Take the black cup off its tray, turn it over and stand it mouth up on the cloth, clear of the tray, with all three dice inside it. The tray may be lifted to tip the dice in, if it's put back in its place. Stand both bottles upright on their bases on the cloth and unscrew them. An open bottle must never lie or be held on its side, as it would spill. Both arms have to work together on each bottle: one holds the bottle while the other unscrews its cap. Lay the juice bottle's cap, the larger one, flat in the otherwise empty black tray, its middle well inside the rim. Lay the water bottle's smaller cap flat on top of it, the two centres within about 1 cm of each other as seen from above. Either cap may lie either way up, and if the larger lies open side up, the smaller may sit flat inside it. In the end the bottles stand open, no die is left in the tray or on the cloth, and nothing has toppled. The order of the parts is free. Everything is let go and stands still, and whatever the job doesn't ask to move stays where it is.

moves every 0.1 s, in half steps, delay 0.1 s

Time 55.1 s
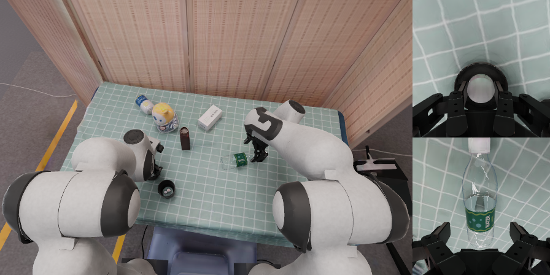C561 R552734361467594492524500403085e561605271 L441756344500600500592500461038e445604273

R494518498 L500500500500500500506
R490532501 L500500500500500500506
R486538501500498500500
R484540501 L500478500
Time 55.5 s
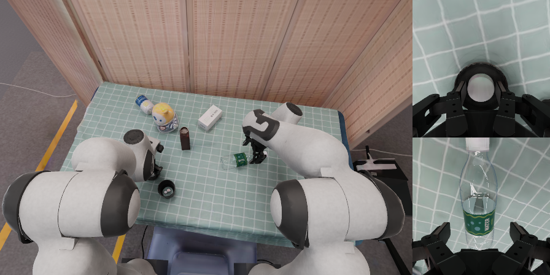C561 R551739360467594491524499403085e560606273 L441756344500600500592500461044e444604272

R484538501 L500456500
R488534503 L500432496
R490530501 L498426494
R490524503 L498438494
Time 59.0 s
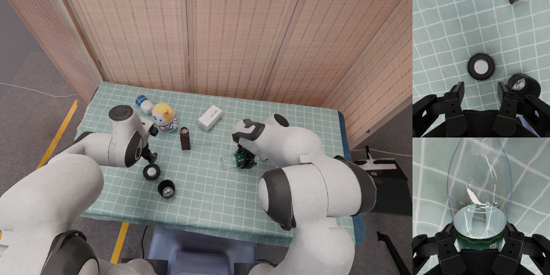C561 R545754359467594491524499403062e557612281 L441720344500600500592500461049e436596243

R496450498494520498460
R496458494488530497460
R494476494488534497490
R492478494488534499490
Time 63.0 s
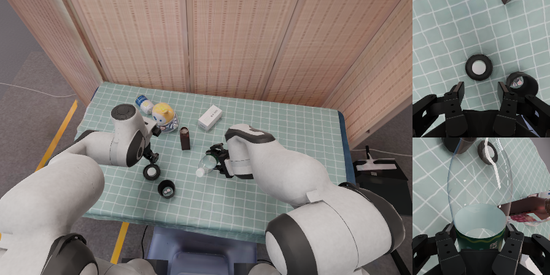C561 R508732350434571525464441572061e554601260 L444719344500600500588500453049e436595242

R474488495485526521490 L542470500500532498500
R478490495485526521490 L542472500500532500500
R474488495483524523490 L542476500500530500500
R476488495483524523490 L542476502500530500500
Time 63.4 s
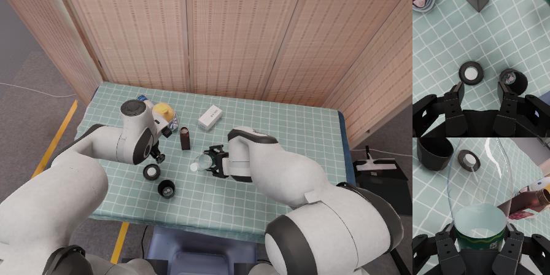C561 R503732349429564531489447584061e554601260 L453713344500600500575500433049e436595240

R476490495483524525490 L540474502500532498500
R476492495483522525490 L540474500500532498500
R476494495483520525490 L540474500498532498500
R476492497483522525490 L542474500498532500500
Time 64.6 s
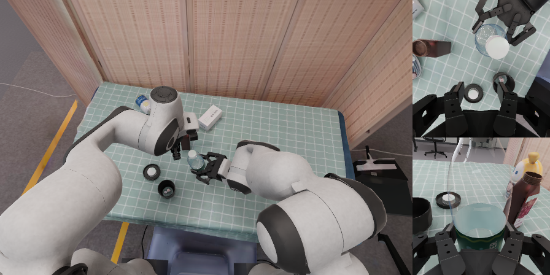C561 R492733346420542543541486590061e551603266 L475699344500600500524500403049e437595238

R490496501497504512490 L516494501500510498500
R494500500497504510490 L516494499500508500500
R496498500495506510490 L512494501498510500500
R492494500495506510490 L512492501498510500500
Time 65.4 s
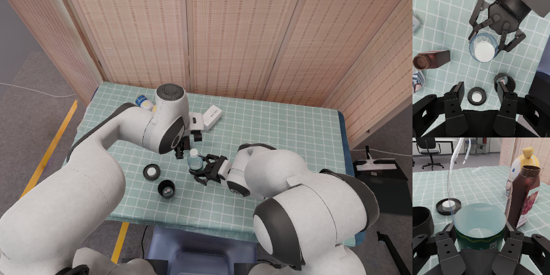C561 R491735346419537545547496588061e551605269 L479696344500600500513500401049e437595239

R496490500
R496492500
R496492500
R498494500
R498494500
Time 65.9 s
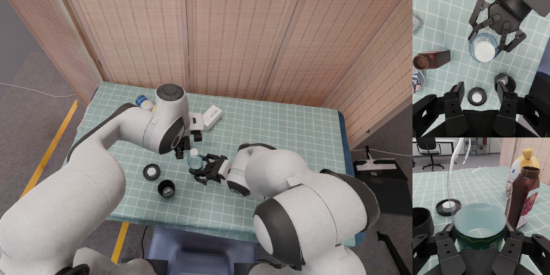C561 R490734346418537545547497588061e551605269 L479696345500600500513500401049e437595239

R498494500
R500494500
hold
hold
hold
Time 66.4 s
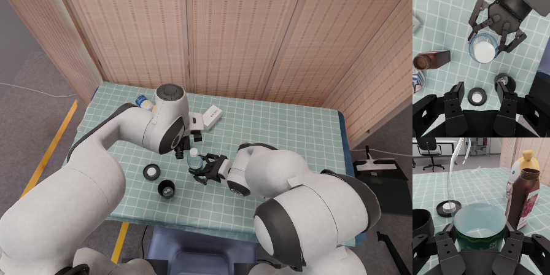C561 R490734346418536544546497588061e551605269 L479697345500600500513500401049e437595239

hold
R498518500498502504490 L518488501500514500500
R494538498494504508490 L536478500500528500500
R496534500496504506490 L544474499498530500500
R498514504 L534480500498524500500
R500504502 L522488503498518500500
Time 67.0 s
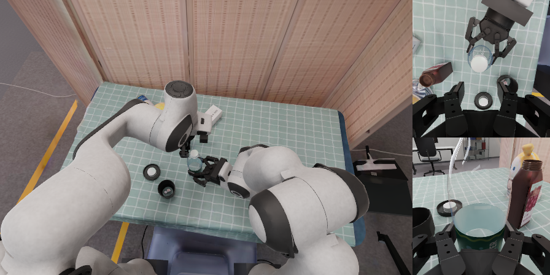C561 R489738346417533545548501588061e549608273 L486693345500600500494500400049e438595240

R500504500 L516500499500514500500
R500504500 L512510497500510500500
R500504500 L510516499500508500500
R500504500 L508514502500508500500
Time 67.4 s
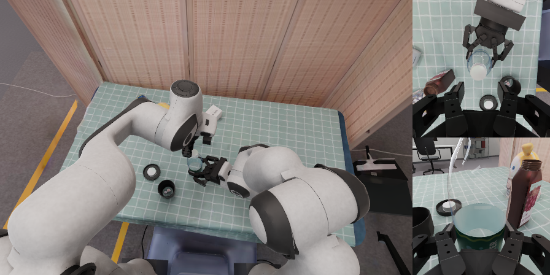C561 R490738346417534545548500588061e549607273 L489693345500600500484500401049e439595241

R500504500 L510510501500506500500
R500504500 L510508499500506500500
L508510500500508500500
L504506500
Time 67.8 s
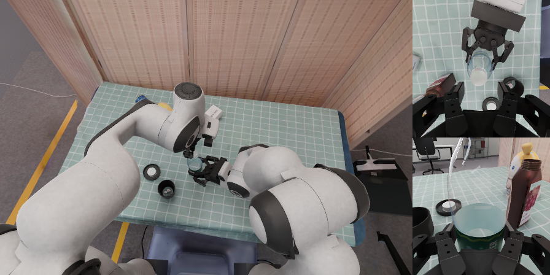C561 R490738346418534545548501588061e549607273 L491696345500600500478500402049e440595242

hold
hold
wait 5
L504514502
L506526504
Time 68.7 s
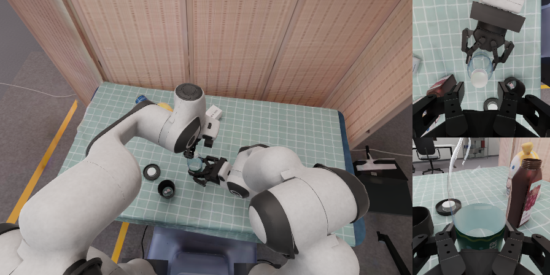C561 R490738346418534545548500588061e549608273 L492696345500600500477500403049e441595243

L508526506
L504520506
L502514502
L502518502
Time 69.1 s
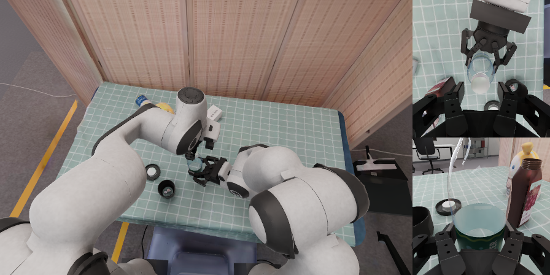C561 R490738346418534545548500588061e549608273 L492701345500600500477500403049e442596245

L502520502
L502516504
L502514504
L502512504
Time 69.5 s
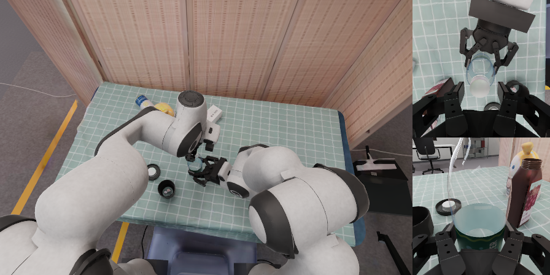C561 R490738346418534545548500588061e549608273 L493704345500600500477500403049e443596246

L502508502
hold
hold
hold
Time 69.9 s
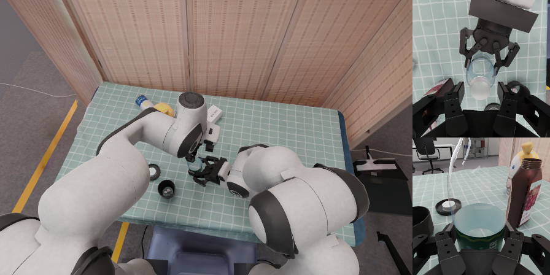C561 R490738346418534545548500588061e549608273 L493705345500600500477500403049e443596247

L500502502500498500460
L500502502500498500460
L500502502500498500460
L500502500500498500464
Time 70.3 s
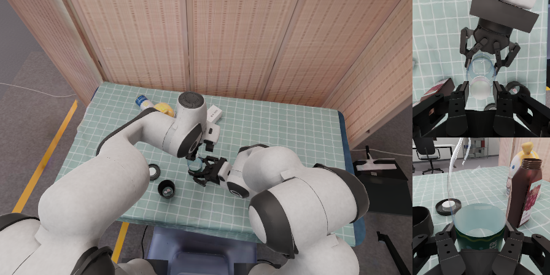C561 R490738346418534545548500588061e549608273 L493705345500600500478500402033e443596247

L500502500500482500470
L500502500500466500470
L502502500500452502470
L502502500500440502490
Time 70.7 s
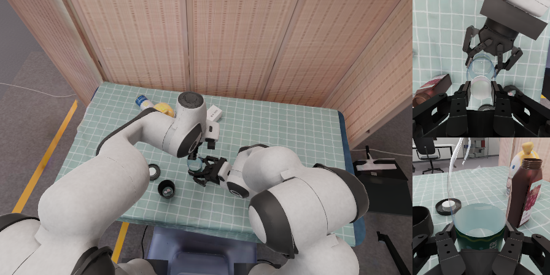C561 R489738346418534545548500588061e549608273 L492705345501600500496500400029e443596246

L500500500500434502490
L500500500500430500490
L500500500500428500490
L500500500500428500490
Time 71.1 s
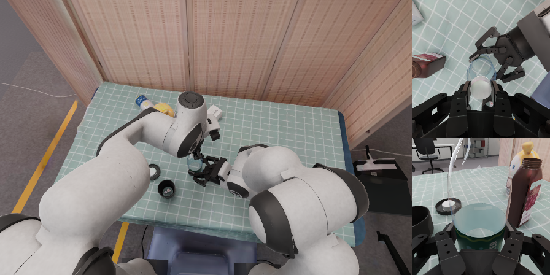C561 R490738346418534545548500588061e549608273 L493705345501600500547499412029e443596246

L502500500500428502490
L502500500500428502490
L502500500500428502490
L502498500500428500490
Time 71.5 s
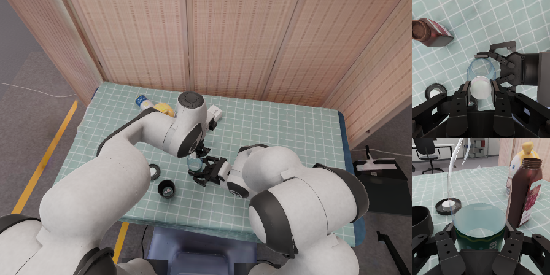C561 R490738346418534545548500588061e549608273 L492705346501600500587500451029e444596246

L502500498500428500490
L502502498500428500490
L502504498498428502490
L502506498498428500490
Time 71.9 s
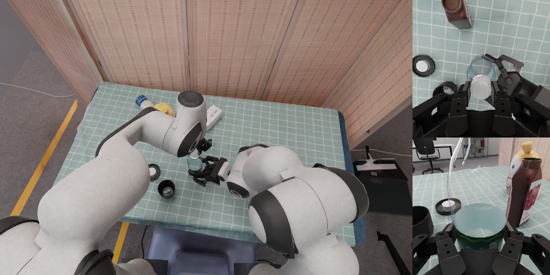C561 R490738346418534545548500587061e549608273 L492704346501600500600499505029e444596245

L502494498498460500490
L502482498500492500490
L502466500
L500456498
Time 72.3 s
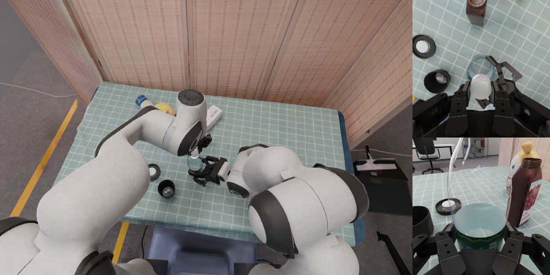C561 R490738346418534545548500587061e549608273 L493701346501600500596499529029e444596245

L500474498
L500494500
L500506500
hold
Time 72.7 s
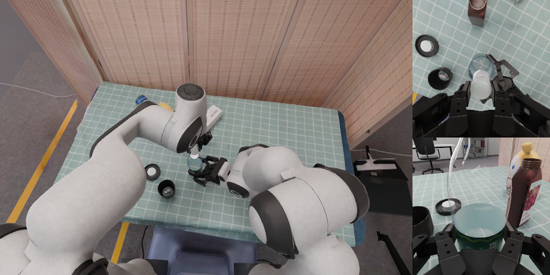C561 R490738346418534545548500587061e549607273 L492697345501600500596499529029e443595243

hold
hold
R500500500500500500524 L476500501
R500500500500500500524 L450500499
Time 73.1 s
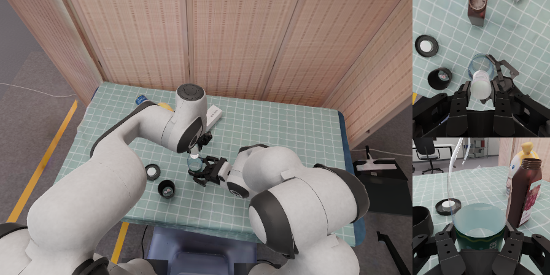C561 R490738346418534545548500587061e549608273 L492697345501600500596499530029e442595242

R500500500500500500524 L428504498
R498496500502500500518 L426508496
R498494502502500500510 L432514498
R498496500 L456510499
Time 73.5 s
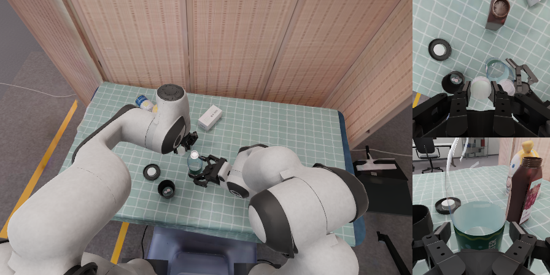C561 R490739346418535545548500588084e549608273 L478698345501600500595499530029e440595239

R504494496 L460518498
R510492493 L452528499
R516492491 L434538498
R512492493 L456524501
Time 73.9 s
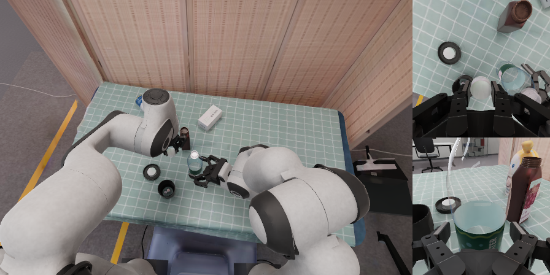C561 R491739345418535546549500587085e550607273 L468703345501600500595500530029e438595238

R514492491 L470528500
R519490487 L466540498
R527488484 L448558499
R519490489 L466538502
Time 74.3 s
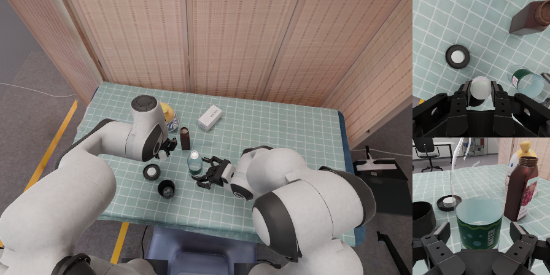C561 R494738343418535546549500587085e551606271 L459710344501600500595499530029e438595239

R515492489 L478536503
R517490487 L474546501
R525486485 L458568500
R519488489 L470544502
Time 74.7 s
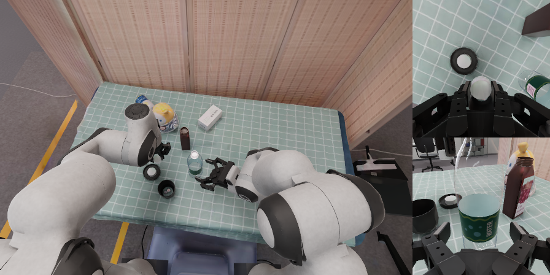C561 R498737341418535546549499587085e553605269 L452720344501600500595499530029e438596244

R515490489 L478536501
R517490487 L476544501
R525484485 L462568500
R517486489 L474548501
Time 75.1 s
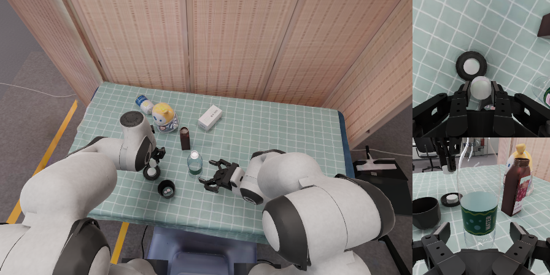C561 R502736339418535546549499587085e555603267 L446730344501600500595500530029e439596250

R513488489 L488538503
R513488487 L492540500
R517486487 L486556501
R516486491 L486548503
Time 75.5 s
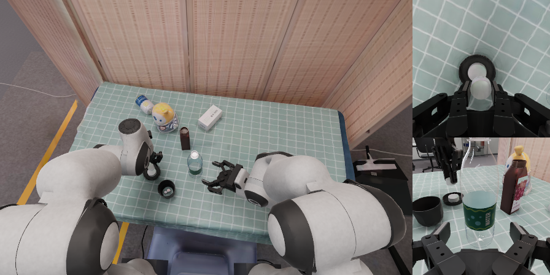C561 R505734337418535546549499587085e557602264 L443740344501600500595499530029e440598258

R510490491 L492528504
R510490491 L496520502
R512486491 L498520502
R512488491 L500520502
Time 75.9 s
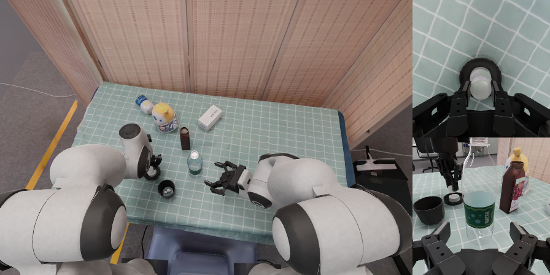C561 R508733336418535546549499587085e558601262 L441746344501600500595499530029e441600264

R510488491 L500516502
R510490491 L500514502
R510488493 L498514502
R510490493 L500516502
